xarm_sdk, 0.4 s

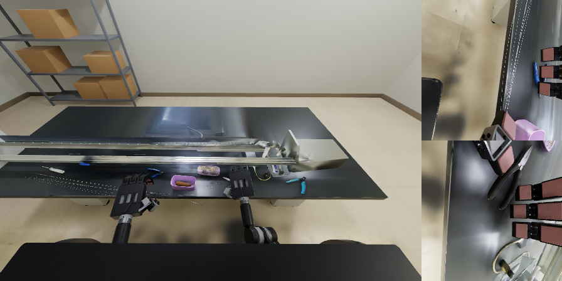R 553 -147 14, 61 63 -47, 73 -69 2, 43, tips -26 92 159, -25 138 166, -37 159 141, -33 176 113. L 426 307 80, 62 -68 -38, -61 -73 31, 90, tips -27 -96 160, 5 -190 194, 4 -213 168, 3 -230 137. Base. Camera 110 0 801, 71 0 -70, 0 -100 0
right.set_servo_cartesian([552.6, -146.6, 13.7, 177.0, -62.0, 49.3])
right.set_gripper_position(314)
right.move_thumb(-25.8, 92.1, 159.2)
right.move_index(-25.2, 138.3, 165.6)
right.move_middle(-36.8, 158.8, 141.2)
right.move_ring(-33.2, 176.2, 113.2)
left.set_servo_cartesian([426.4, 307.1, 80.3, 141.4, -60.5, -5.1])
left.set_gripper_position(628)
left.move_thumb(-27.4, -95.8, 159.9)
left.move_index(5.1, -189.6, 193.7)
left.move_middle(3.8, -212.7, 167.5)
left.move_ring(2.5, -230.1, 136.9)
base.move(0.0, 0.0, 0.0)

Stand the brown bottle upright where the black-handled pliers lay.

right.set_servo_cartesian([550.1, -146.1, 17.1, 177.1, -61.9, 49.2])
right.set_gripper_position(452)
right.move_thumb(-26.4, 91.8, 159.5)
right.move_index(-18.9, 155.0, 180.6)
right.move_middle(-25.6, 179.1, 158.0)
right.move_ring(-22.1, 198.4, 130.2)
left.set_servo_cartesian([426.5, 307.1, 80.2, 141.3, -60.5, -5.0])
left.set_gripper_position(625)
left.move_thumb(-27.3, -96.0, 159.8)
left.move_index(5.0, -189.5, 193.7)
left.move_middle(4.1, -212.6, 167.5)
left.move_ring(2.7, -230.1, 136.9)
